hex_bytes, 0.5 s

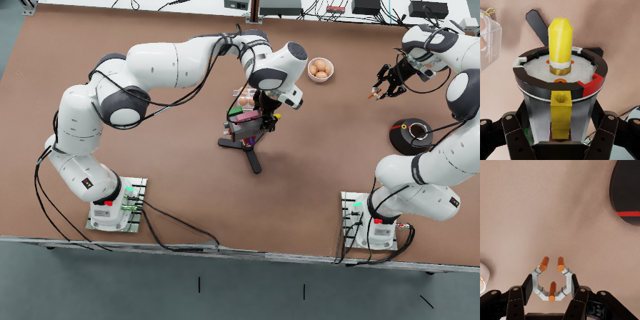R 605 1133 750, -38 91 -15, 33 -2 -94, 56. L 81 1042 564, -25 96 -11, 32 -2 -95, 75. Camera 1276, 1 93 36, 100 -1 0

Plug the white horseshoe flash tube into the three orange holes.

5558178A181168B80DD2F8008008008008008009C2
